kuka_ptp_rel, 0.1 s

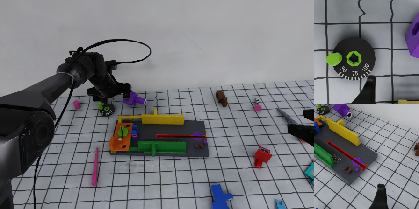R joints -31 62 -38 67 63 -100, 283 -265 237, 69 51 -51, 59 -81 -1, 59. L joints -8 126 -106 -3 52 -9, 522 199 90, 35 -10 -93, 0 -99 10, 76. Camera 24 39 577, 69 2 -72, -1 -100 -4

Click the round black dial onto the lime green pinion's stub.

R: GRIP(60.1)
L: PTP_REL {A1 0.36, A2 0.74, A3 -1.46, A4 0.83, A5 1.69, A6 -0.74}
L: GRIP(76.7)
